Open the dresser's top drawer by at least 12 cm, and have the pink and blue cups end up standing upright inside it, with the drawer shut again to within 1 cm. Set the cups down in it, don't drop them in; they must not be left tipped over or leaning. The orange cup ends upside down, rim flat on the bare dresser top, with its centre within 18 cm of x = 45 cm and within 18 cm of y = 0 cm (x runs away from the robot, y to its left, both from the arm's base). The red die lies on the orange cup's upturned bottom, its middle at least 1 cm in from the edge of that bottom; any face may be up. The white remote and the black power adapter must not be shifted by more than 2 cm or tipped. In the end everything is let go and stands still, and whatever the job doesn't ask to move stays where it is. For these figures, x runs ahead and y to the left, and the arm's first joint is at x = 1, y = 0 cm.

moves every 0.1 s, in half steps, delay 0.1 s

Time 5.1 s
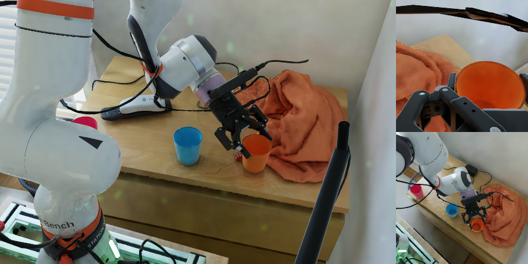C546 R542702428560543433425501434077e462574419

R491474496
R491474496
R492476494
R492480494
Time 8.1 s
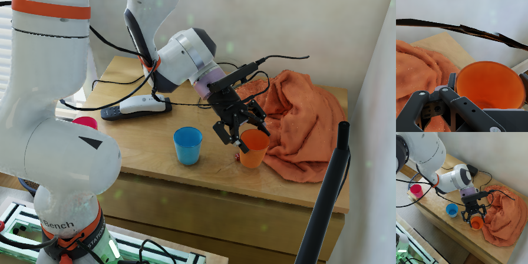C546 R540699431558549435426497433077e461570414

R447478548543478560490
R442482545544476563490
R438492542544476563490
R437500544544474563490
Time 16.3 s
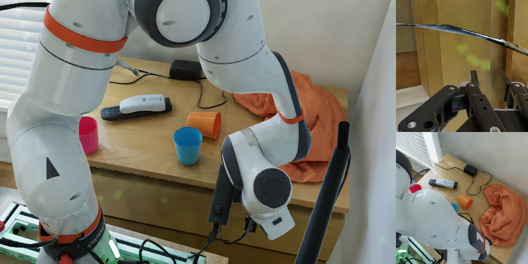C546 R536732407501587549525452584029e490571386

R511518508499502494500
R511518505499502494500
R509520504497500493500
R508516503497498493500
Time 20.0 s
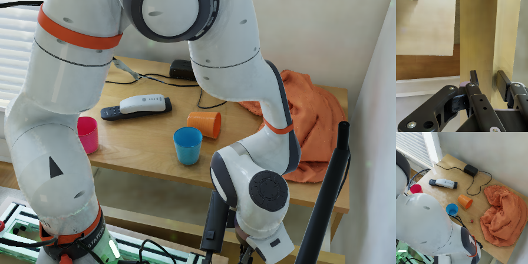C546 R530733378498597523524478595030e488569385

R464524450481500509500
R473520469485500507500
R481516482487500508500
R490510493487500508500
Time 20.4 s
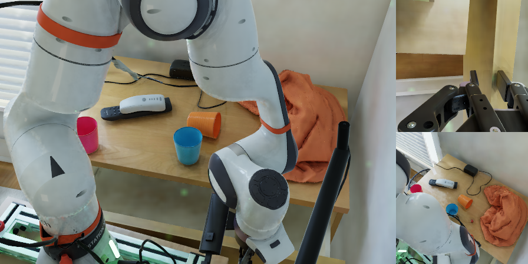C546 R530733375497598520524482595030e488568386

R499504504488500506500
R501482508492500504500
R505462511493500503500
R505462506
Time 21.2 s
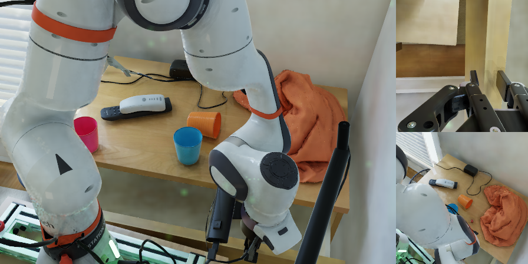C546 R532731376494599513523488597029e485567389

R487482501
R490482503
R494486505
R497490505
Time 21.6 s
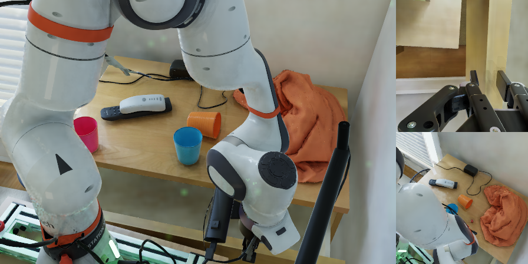C546 R531729376494599514524488596029e484566388

R498496503
hold
R501504498
R501506498
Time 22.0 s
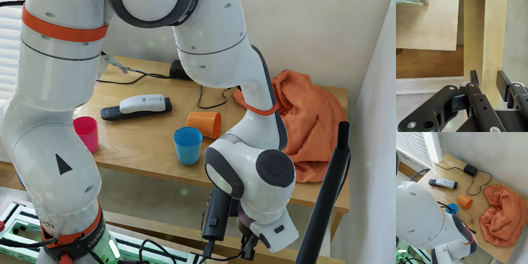C546 R530728377495599515524487596029e482565387

R501506498
R501506498
R501506498
R501506498
R501506498
R501504498
R503504500
R503504500
R504502501
R507502500
R506500502
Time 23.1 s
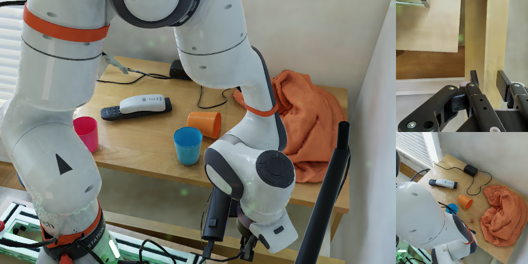C546 R530728376494599514524487596029e482565387

R504500501
hold
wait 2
R500470514
R501442530498502499500
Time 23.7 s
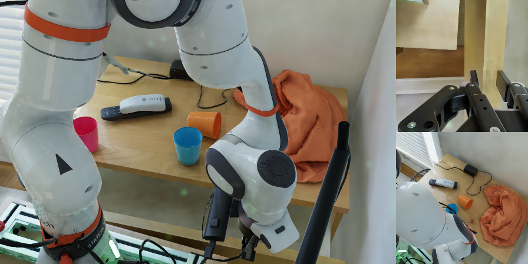C546 R530728376494599514524488596029e482565387

R501424579497502498506
R496414627496502495506
R485414661496500495510
R480420672496500495500
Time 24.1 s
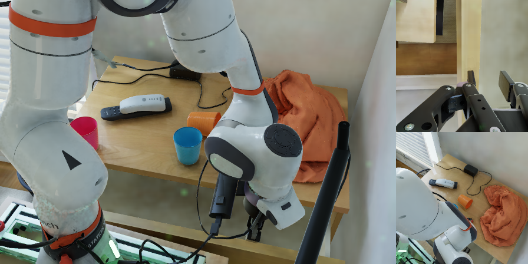C546 R533721387494599510524492597036e475561388

R479424666495500494509
R480426657495500494505
R472426651496494495509
R465426651496488495505
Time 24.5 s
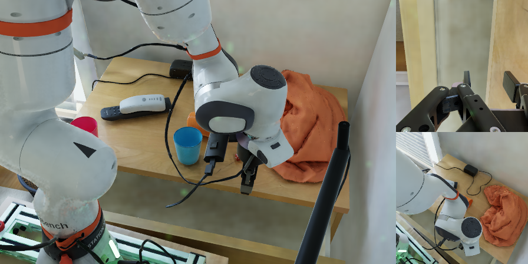C546 R532711413497600505522496597046e464557389

R443424643497476498509
R423424634497464498505
R393426613498450499509
R373428597500440497505
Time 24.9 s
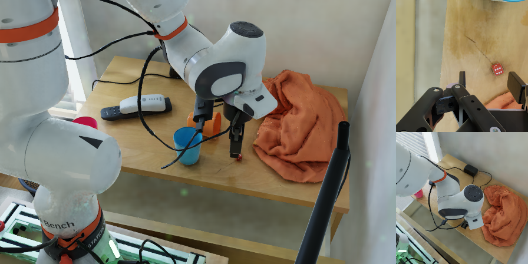C546 R524702435499600501508499600056e457554387

R349434572503430500508
R332438551502424501500
R320442530503418502507
R316444518505414503500
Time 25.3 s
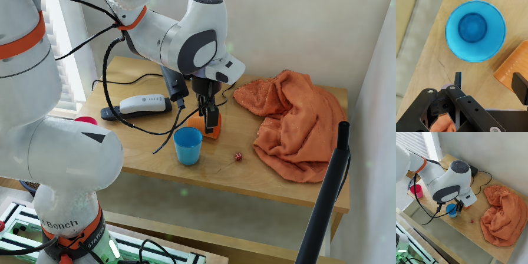C546 R504695448500600498474502596065e451551379

R317446510505410503507
R319446507506408502500
R321452504506410502507
R322458502506412502500
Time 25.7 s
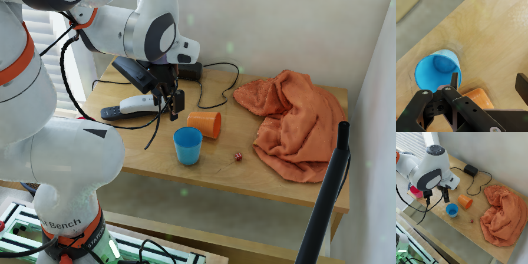C546 R477689452500600498436501577073e447550367

R323470498504418501515
R324480496504422501512
R325498492503432502510
R326514487503440502500
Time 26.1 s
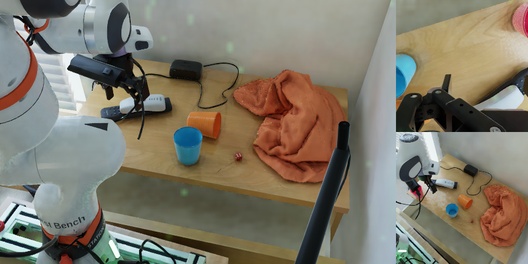C546 R451686454501600499411501546088e444550360

R346530482502456504500
R367542484503470502500
R416536490503482502500
R456526496503492502500
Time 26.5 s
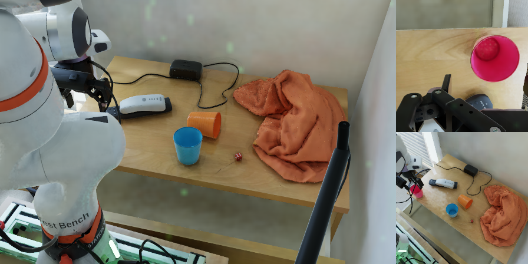C546 R428689451500600499403501526088e443549361

R482514502
R490504503
R490500503
R490498503
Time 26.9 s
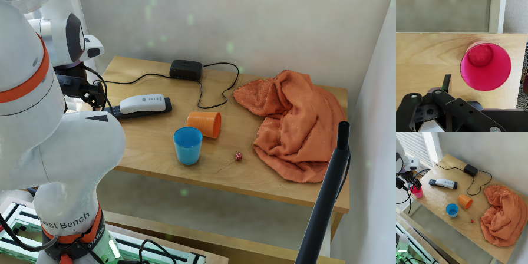C546 R425692450501600498403501524088e442549364

R492500501
R496500499
hold
hold
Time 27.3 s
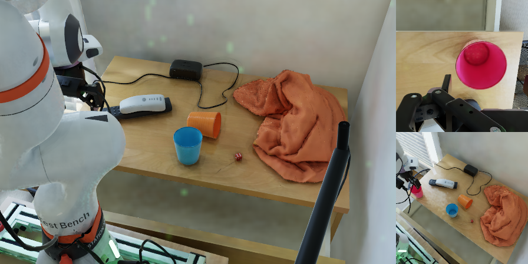C546 R424692451499600500403500524088e442549364

R504498498
R504498498
hold
hold
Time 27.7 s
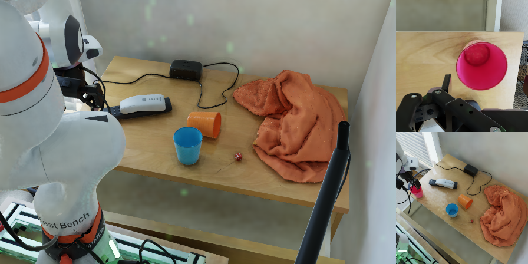C546 R424692451500600500403500524088e441549364

hold
hold
hold
hold
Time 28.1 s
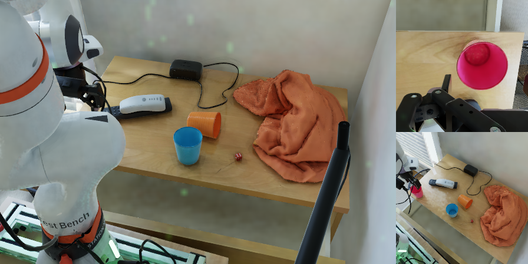C546 R424692451499600500403499523088e442549364

hold
hold
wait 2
R500528500
R500556500
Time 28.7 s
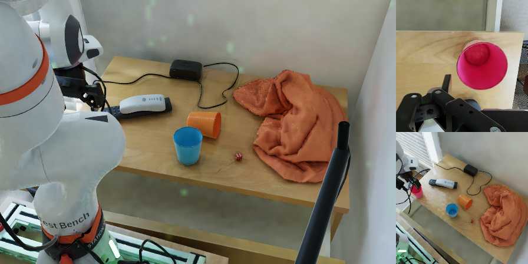C546 R424692451499600500403499523088e441549364

R499574504
R498584510
R499580509
R500572507
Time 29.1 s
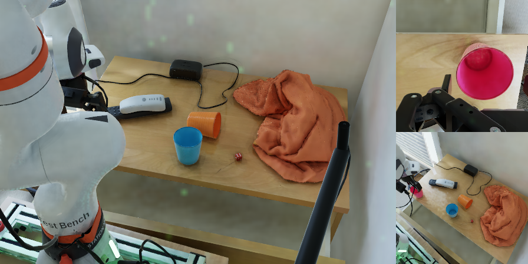C546 R424699450499600501403499524088e440550371

R500550507
R499532509
R498518510
R495510514
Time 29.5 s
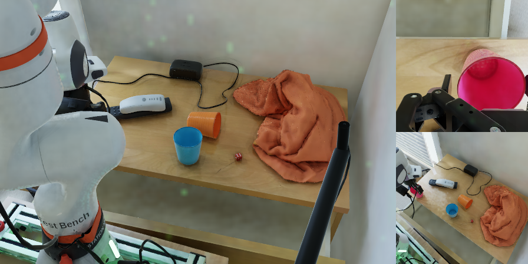C546 R425705449499600500403499524088e438551379

R495510514500500500472
R495510514500500500472
R498512510498500499474
R497510508498500499483
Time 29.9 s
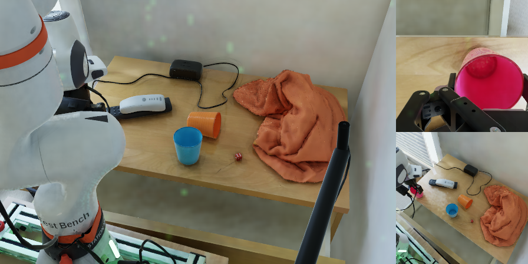C546 R425706450499600501403499524077e438551380

R498510503498500499483
R498510499498500499483
R501496496
R499480494
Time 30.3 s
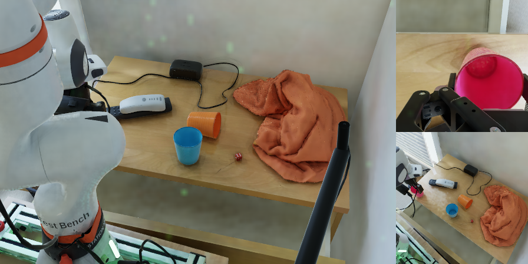C546 R424706451499600501403499524077e438551380

R500464493
R500448490
R501450491
R502458490
R504470488
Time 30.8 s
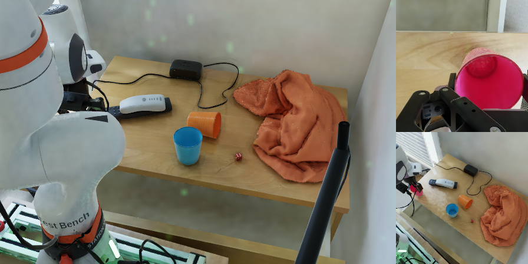C546 R424702452499600501403499523077e438550377

R505480486
R506484485
R506486485
R506486487
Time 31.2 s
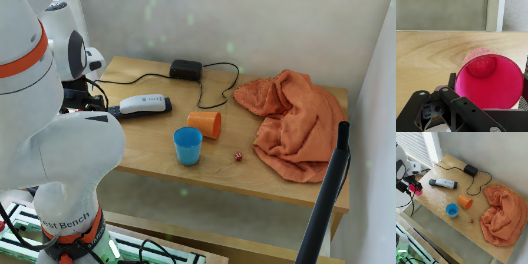C546 R424701452499600500403499523077e439550375

R504488491
R505492493
R503498495
hold
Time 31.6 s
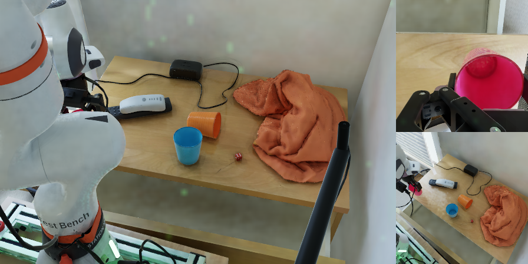C546 R424699450499600500403499523077e440550372

hold
R499504502
R499502504
R499502504
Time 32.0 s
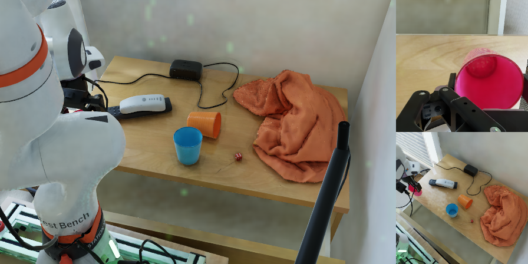C546 R425699450500600500403499524077e440550371

R499502504
R499502504
R499502504
R499502504
R530492516
R560482530
R603466545
R636452554
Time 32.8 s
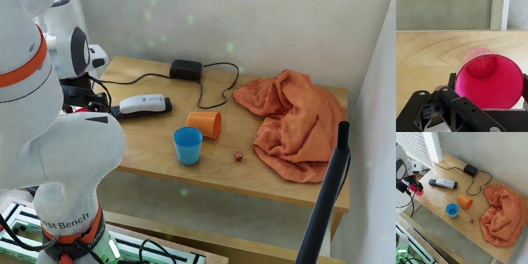C546 R429698452500600501403500525077e440550371

R657442552
R665438547499494502490
R665438530498494503490
R664440517498492503490
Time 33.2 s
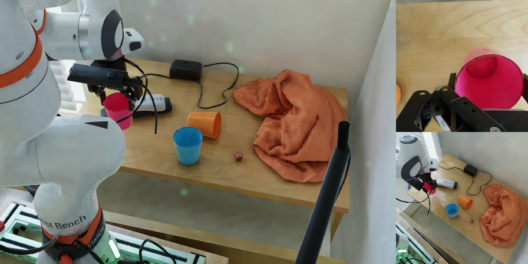C546 R452691460500600501404500527077e444550370

R662444496499492502490
R660446481499492502490
R656450458499492502490
R652450443500492503490
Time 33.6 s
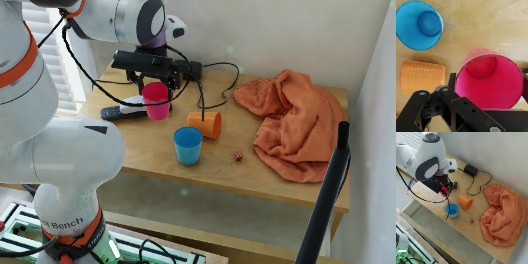C546 R478683460501600500404501527077e447550368

R646460424500492503490
R639468410500492503490
R627486396500492503490
R618502388500492503490
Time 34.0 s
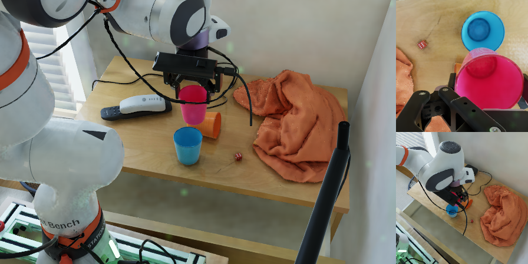C546 R502678448501600500404501527077e449550363

R603524377502492504490
R591542371502492504490
R575564369502492504490
R566580371503492502490
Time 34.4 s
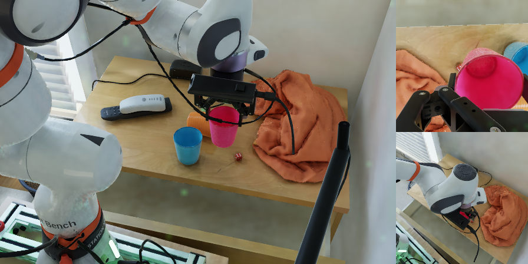C546 R519681429500600499404500527077e450550359

R556596371503492500490
R552604370501492498490
R540602394501492498490
R533598418501494498490
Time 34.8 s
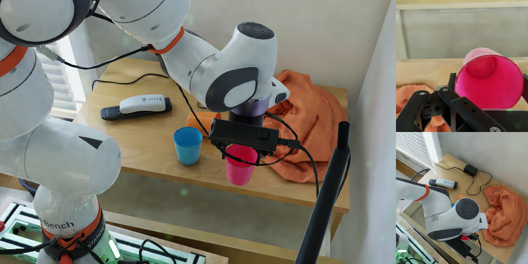C546 R527693409498600500404499526077e454551363

R527592444500494497490
R527592458498494496490
R525592468495492494490
R524592476493492493490
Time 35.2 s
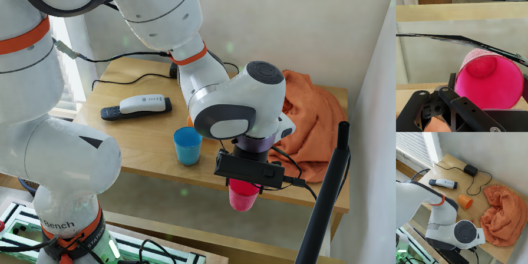C546 R529706400497600503404496527077e460553377

R525604481492492494490
R525614486493494495490
R525626488495494497490
R525634488495494497490
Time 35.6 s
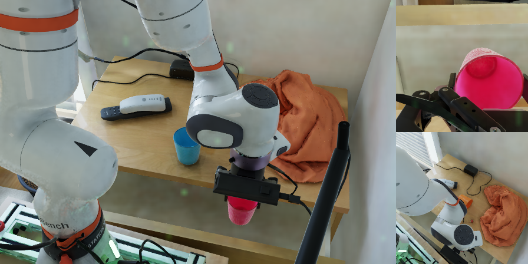C546 R529720400497600502403497526077e469561394

R525638488496496495490
R525640488498496496490
R524636487
R522632486
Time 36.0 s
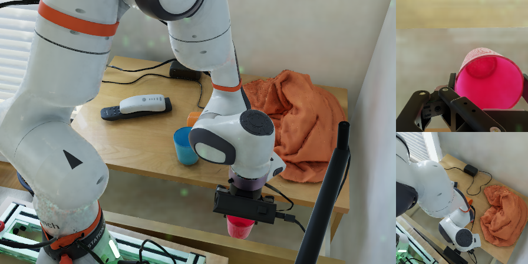C546 R529738400497600501403497525077e484574402

R522616483496498495490
R517602483496498495490
R514578483496496495490
R513558485496496495490
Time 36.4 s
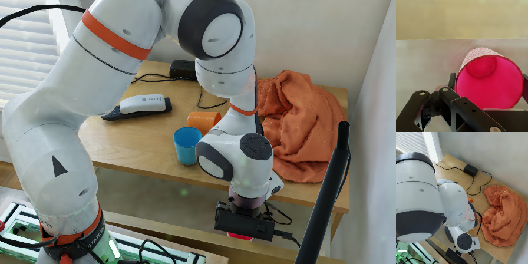C546 R530754400497600502403497525077e498587401

R512534484495496497490e526538498
R510518485495498497490e510522507
R508508486495496497490
R506504485495496497490
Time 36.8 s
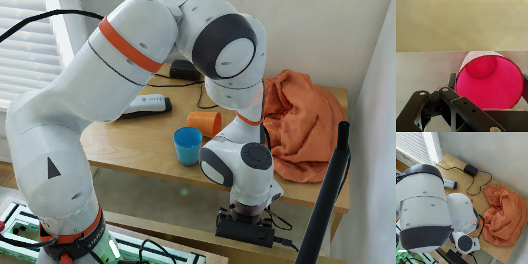C546 R531759400497600502403497525077e503592399

R504504483495496497490
R504504483495496497490
R504504483495496497490
R502504487495498497490
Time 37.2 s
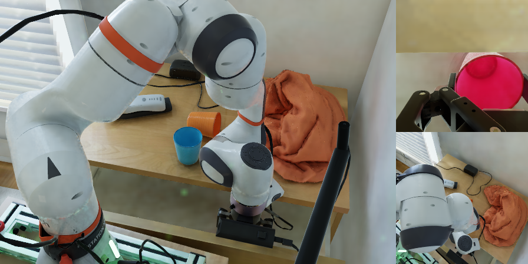C546 R531759399498600502403498524077e503593399

R501502491
R499502494
R498502496
R498502499
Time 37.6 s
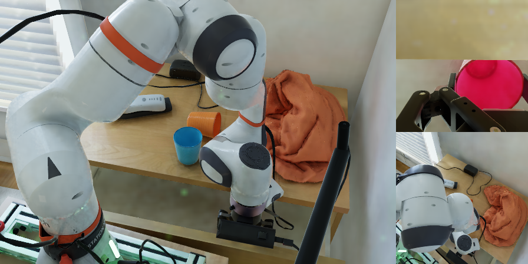C546 R532759398499600500403499524077e503593399

R498502499
hold
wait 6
R498500499500500500514
R498500499500500500511
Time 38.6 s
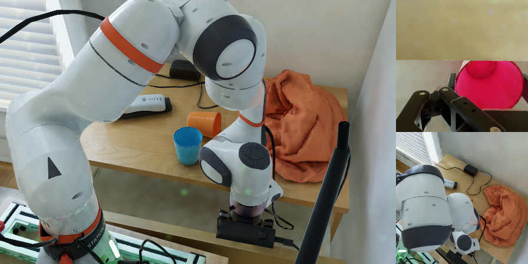C546 R532759398500600500403500523077e504593399

R498500499500500500511
R500498500502500501505
R505462506
R510426507
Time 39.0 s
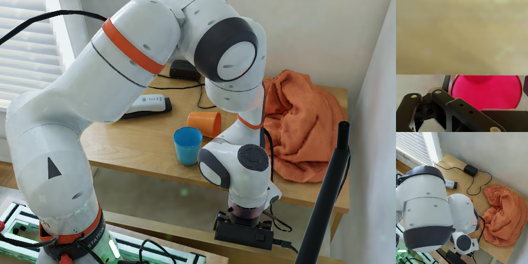C546 R531761397499600499403499524088e503593400

R506388509
R495358511
R480332515
R468318514504502505500
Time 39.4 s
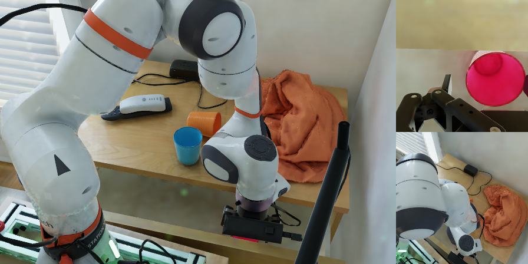C546 R536751396501600498403502522088e495586403

R457314523505504506500
R450316533507506507500
R440332565507506507500
R434350593508506510500
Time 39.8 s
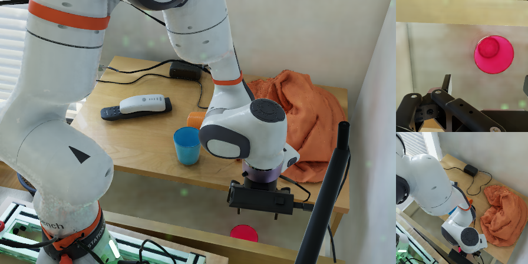C546 R539726399504600497402504521088e476568402

R426368616508506510500
R420382625508506510500
R409394622506506509500
R399400615505506511500
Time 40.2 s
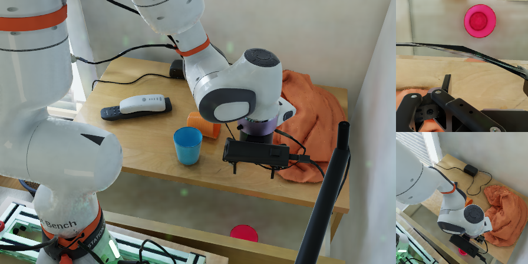C546 R535707416504600498402504521088e460557392

R375414601505506511500
R360424588505506511500
R341444566503506510500
R325460551503504510500
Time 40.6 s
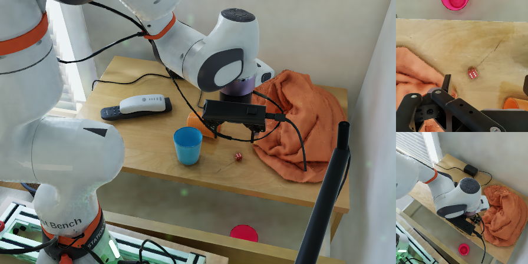C546 R522695434503600499402503522088e455552378

R333476529503504507500
R347486512501504506500
R393490493499504504500
R434492483
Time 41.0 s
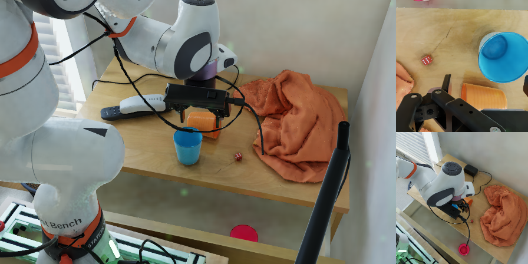C546 R501693442501600501402501522088e452550369

R464492477
R479492478
R482494477
R481494479
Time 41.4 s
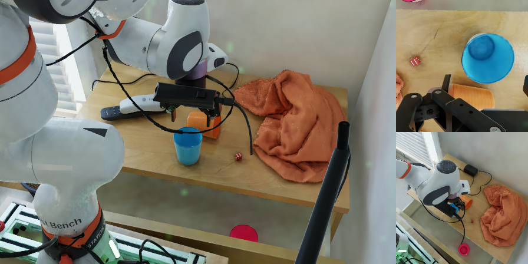C546 R497692443500600501403500523088e451550366

R481494482
R485494487
R492496494
R497498498
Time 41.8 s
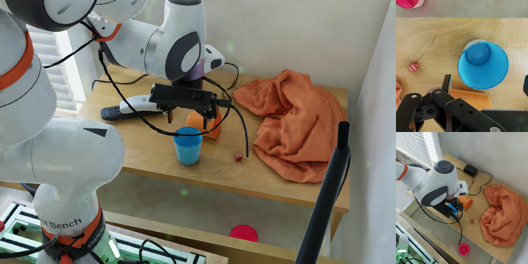C546 R495692440500600500403499524088e451550363

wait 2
R503504500
R504504501
R504504501
R504504501
R504504501
R504504501
R503502502
R503502502
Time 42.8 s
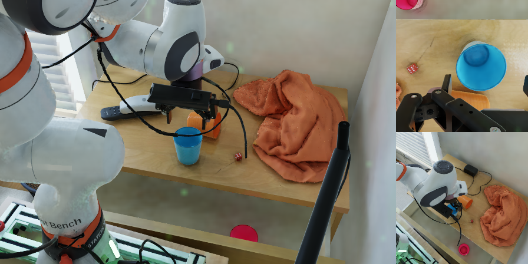C546 R494691440499600500403499524088e451550362

R503500502
R505498503
R504498505
R504498505
